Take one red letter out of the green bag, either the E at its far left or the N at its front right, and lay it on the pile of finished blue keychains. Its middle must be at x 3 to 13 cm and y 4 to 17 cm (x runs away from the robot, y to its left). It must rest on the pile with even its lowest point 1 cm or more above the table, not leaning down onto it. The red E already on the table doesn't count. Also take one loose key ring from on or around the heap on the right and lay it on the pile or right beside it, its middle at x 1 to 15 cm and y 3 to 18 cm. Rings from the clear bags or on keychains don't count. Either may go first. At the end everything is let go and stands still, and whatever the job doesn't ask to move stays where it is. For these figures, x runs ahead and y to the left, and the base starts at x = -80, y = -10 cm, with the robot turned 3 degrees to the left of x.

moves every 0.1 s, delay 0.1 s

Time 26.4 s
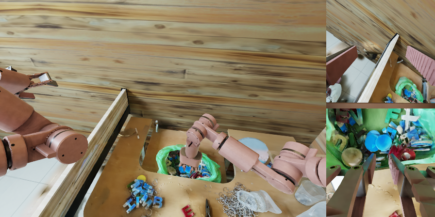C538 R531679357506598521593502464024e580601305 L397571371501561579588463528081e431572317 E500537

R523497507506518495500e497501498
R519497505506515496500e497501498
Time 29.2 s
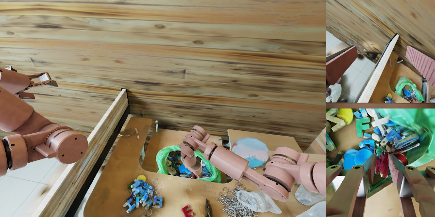C538 R541689358526593527572500430022e573601301 L397571371501561579588463528081e431572317 E500537

R499500500500500500485
R500500500500500500493
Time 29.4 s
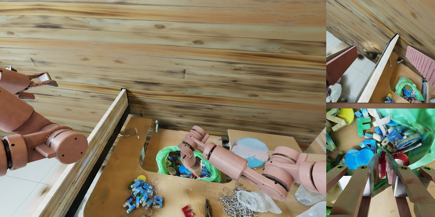C538 R541690359526593527572500430011e572601301 L397571371501561579588463528081e431572317 E500537

hold
hold
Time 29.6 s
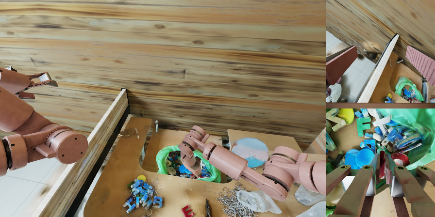C538 R541690359526593527572500430008e572600301 L397571371501561579588463528081e431572317 E500537

hold
R500494500
R500489500
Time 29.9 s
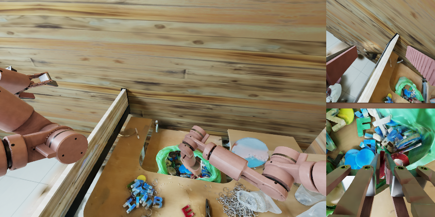C538 R541690359526593527572500430008e572600301 L397571371501561579588463528081e431572317 E500537

R499487500
R499487500
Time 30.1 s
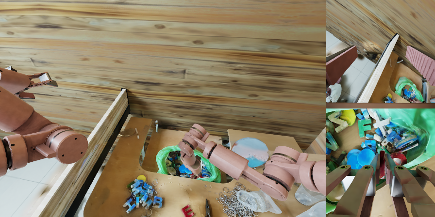C538 R541687358526593527572500430008e572600301 L397571371501561579588463528081e431572317 E500537

R499487500
R500486499
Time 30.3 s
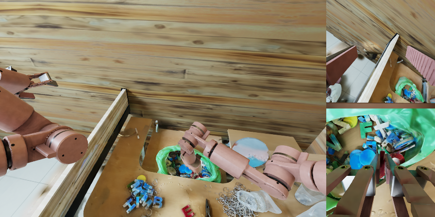C538 R540684358526593527572500430008e573600301 L397571371501561579588463528081e431572317 E500537

R499486500
R499487500
